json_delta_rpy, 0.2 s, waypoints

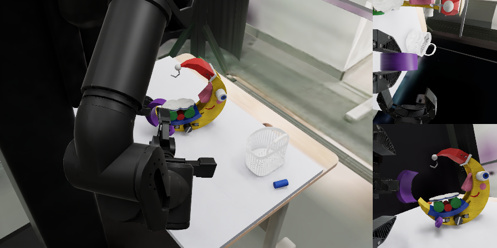R 93 -58 179, 48 87 -13, -27 1 -96, 105. L 116 11 178, 48 -86 -16, -82 -50 27, 34. Camera -320 -720 898, 45 58 -68, 79 -61 0

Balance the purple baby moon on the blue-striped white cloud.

{"right": {"position": {"x": 7.8, "y": -1.3, "z": 2.1}, "rotation": {"roll": -0.3, "pitch": 2.8, "yaw": 0.0}, "grip": 1.00}, "left": {"position": {"x": 0.2, "y": 0.0, "z": 0.0}, "grip": 0.00}}
